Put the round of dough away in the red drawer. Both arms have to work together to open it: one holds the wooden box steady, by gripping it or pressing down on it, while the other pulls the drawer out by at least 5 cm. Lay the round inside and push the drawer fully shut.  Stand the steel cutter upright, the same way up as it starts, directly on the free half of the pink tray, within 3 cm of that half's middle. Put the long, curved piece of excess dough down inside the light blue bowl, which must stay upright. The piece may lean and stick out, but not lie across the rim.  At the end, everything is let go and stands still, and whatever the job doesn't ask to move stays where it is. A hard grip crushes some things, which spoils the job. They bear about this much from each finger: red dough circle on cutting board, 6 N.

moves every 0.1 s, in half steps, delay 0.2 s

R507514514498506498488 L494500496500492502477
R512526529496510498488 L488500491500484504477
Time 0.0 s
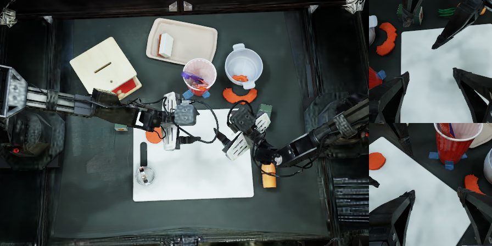C576 R527739312443559558570498571062 L512738307576565503501503400063

R519542545492516496493 L483500483504480506487
R523550555490520495500 L479494477508480506500
R521546549490518495500 L483488479508480504500
R521546551490518495500 L481486483504476504500
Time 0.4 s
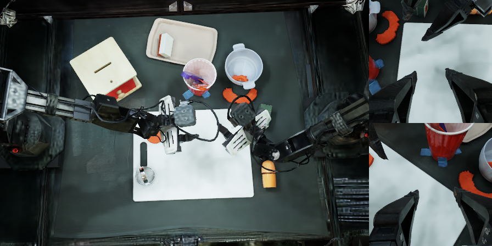C576 R530745317449562560575498566051 L510740306573568510514500401041

R523550553490518495500 L481486483502472506500
R521546549492518496500 L485480483500474504500
R520540543492516496500 L483480477498470504500
R518538539494514498500 L481482475496464504500
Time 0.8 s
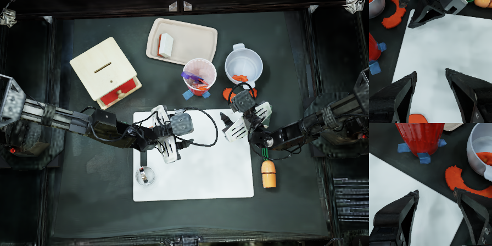C576 R534753326458567561582500557051 L505741303566572522529503404041

R511526525496510500500 L478482473496460506500
R505512512 L476486471494458508500
L474490470494458508500
L474492472494458508500
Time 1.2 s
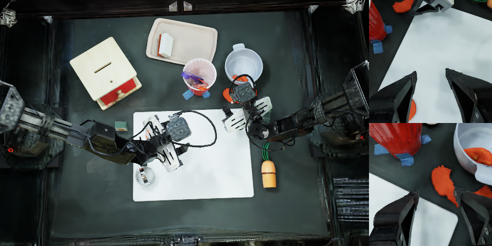C576 R537759332463569562586500551051 L501739299557575534549502413041

L472492470494458508500
L472492468492458508500
L472492468492458506500
L472492470492458506500
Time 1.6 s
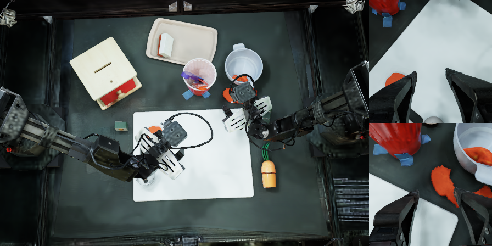C576 R537759333464569562586500550051 L494739294540580544573501431041

L472492470492458506500
L472492468490458505500
L472492470490458503500
L470492468490460503500
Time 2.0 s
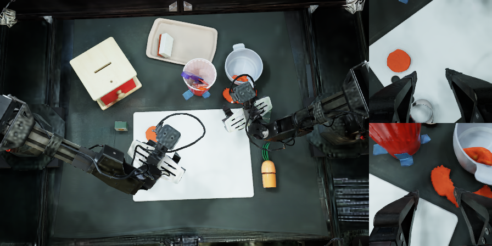C576 R537759333464569562586500550051 L489739291527584548587501450041

L470492466490460503500
L470492468490460503500
L470494468490460501500
L470494468488458501500
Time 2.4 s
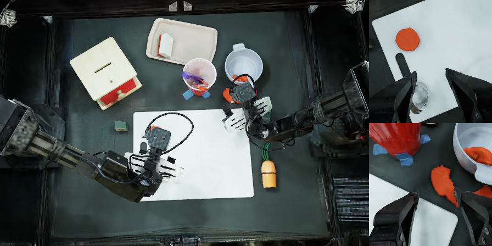C576 R537759333464569562586500550051 L483739286512587547597500475041

L472492466488458499500
L474492468490462499500
L481492477492474500500
L485492479494480500500
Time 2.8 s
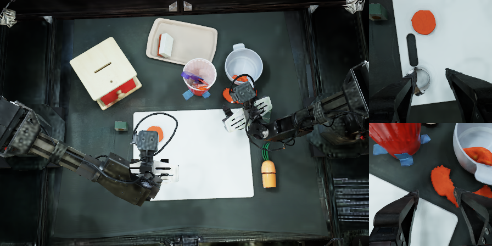C576 R537759333464569562586500550051 L478740281500591542600499502041

L485494483494482500500
L487492483494482498500
L487490483496482498500
L491488487498488498500
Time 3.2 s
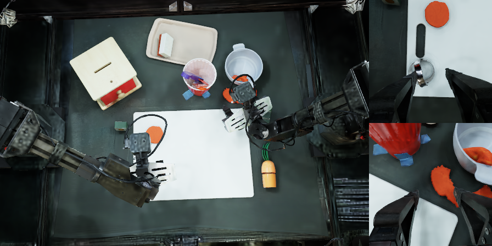C576 R537759333464569562586500550050 L475740278494592538599500516041

L491488487496490498500
L491488485496488498500
L489488487496486498500
L492488492496492498500
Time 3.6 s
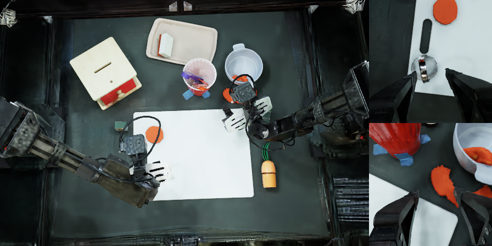C576 R537759333464569562586500550050 L473740276491593535597500524041

L494486494
L496488498
L496490500
L496490500
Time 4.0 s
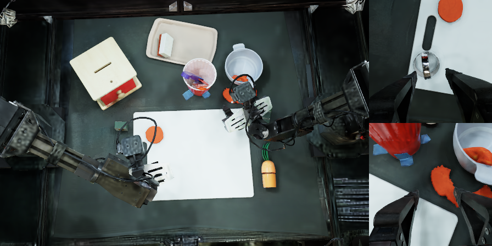C576 R537759333464569562586500550050 L472740275490594533596500529041

L496492500
L496492500
L496496500
L498496498
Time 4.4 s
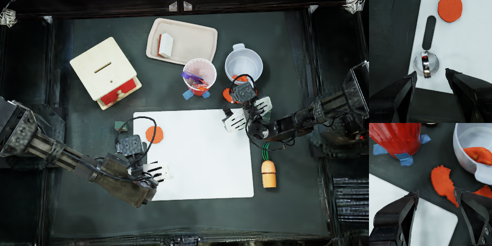C576 R537759333464569562586500550050 L472739275491594533596499529041

hold
hold
hold
hold
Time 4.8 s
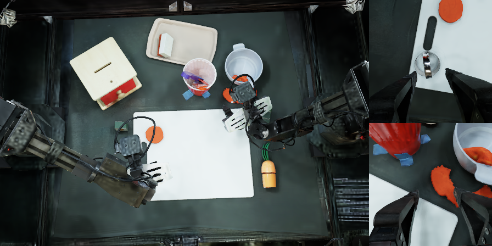C576 R537759333464569562586500550050 L472739275491594533596499529041

R497510514 L496516498500494500500
R496520530504502502500 L492534496502488500500
R498526532 L492546498502490500500
R503528526 L494552500502494502500
R501526516 L496550500
R503528514 L496550500
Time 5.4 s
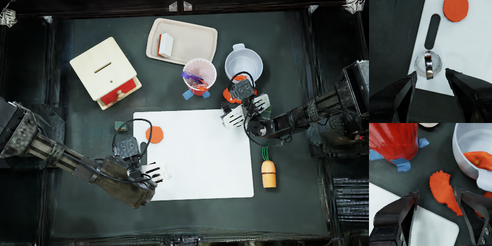C576 R536762336463568563587501549050 L471743274490594533594498534041

R505522510 L496536502
R508516506 L496522502
R508512502500500496493 L498512502500500502493
R510512503500500496493 L498510502500500502493
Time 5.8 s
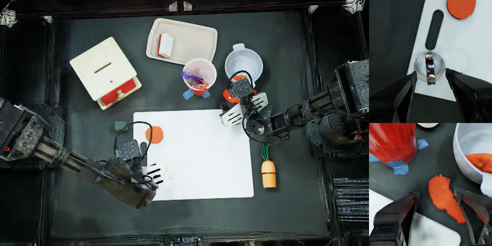C576 R535764338462567564587502550050 L471749274490594533594498535041

R510512501498500496486 L498510502502500502486
R510512501498502496486 L498510504502500502486
R512512503498502494486 L498508502500500502486
R512512503498502494486 L500506502500500502486
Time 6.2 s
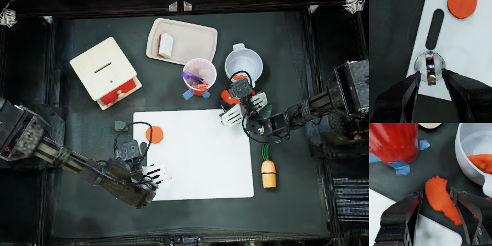C576 R534764338461566564586502550035 L471749274489594533594499535024

R512512501498502494486 L500502502500500500488
R512512501498502496493 L500500502500500500491
R510512501498502496493 L500500500500500500492
R510512501498502496493 L500500502500500500495
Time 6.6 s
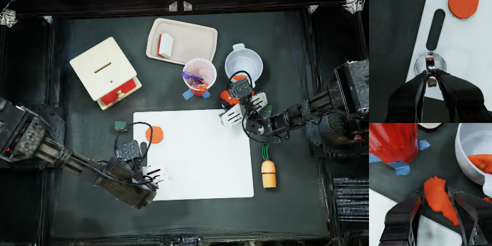C576 R534764338461566564586502550033 L471750274489594533594499535011

R510512501 L500500502500500500495
R508498492 L502476504
R503484484 L502456508
R500480472 L512440529496506498490
R488476459 L525436550492510494490
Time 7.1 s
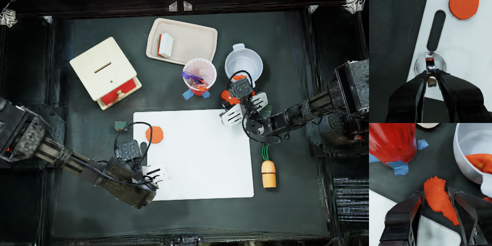C576 R536764338464568564587500549033 L470749275487593534594500534011

R479472455 L531442562492510492490
R476466457500494502490 L530446568492510492490
R478460463500494502490 L526452574494512494490
R478456465500494502490 L526454576496512494490
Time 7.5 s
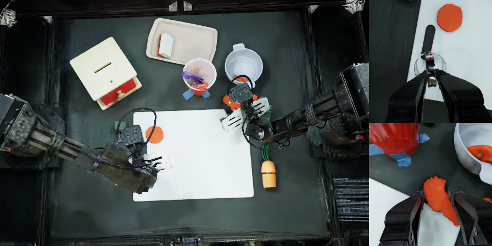C576 R536762333465569564587499549033 L472741283490595531596500528011

R482448471498490500490 L521458581498512496490
R483440481496486500490 L517462581498510496490
R485434487494484500490 L515464583500510496490
R488446493494480496490 L515464585500510494490
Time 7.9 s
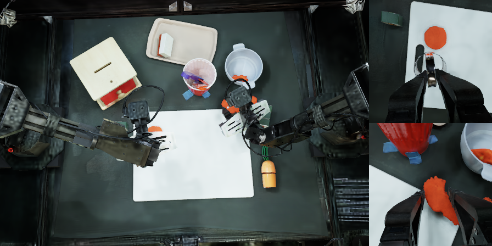C576 R534755329464569562585496553033 L475735295493595529598501520011

R492460502492476494490 L515466585502510496490
R494472508492476494490 L515468585502510496490
R499480512494476492490 L515468587504508496490
R503486512495474490490 L515466587504508494490
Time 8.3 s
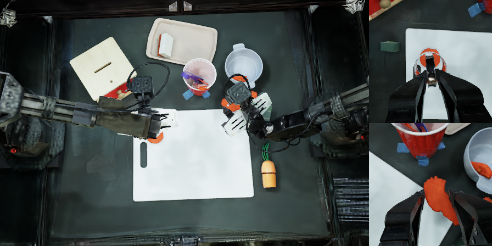C576 R533748328459573555576494564033 L476731310495595530599502513011

R505490512495474490490 L515466587504510494490
R503490514497474490490 L519468587504510492490
R503490514497474490490 L523472589506510494490
R503490512497476490490 L523476589506510494490
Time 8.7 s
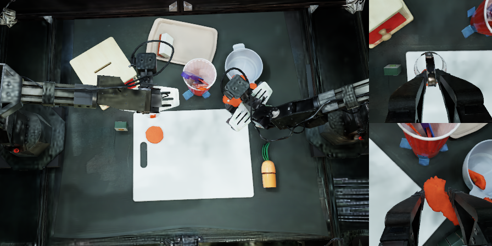C576 R534746330457577546564490576033 L477728324496595532600503506011

R503490512497476490490 L529484590504510494490
R503490512499476488490 L533490588504510496490
R501490512499476490490 L535494588504508496490
R499488512499476490490 L539500584504510496490
